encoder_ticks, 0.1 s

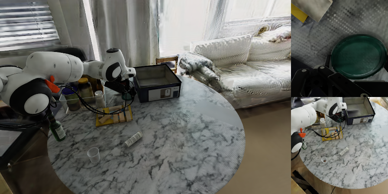R joints -1 74 11 -42 -14 129 8, 850 58 3, 21 0 -98, 1 100 0, 87. Camera 230 -571 602, 65 51 -57, 60 -80 -2
2042,2890,2172,1567,1890,3520,2145,87

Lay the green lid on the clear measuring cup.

2037,2867,2173,1535,1889,3528,2147,47
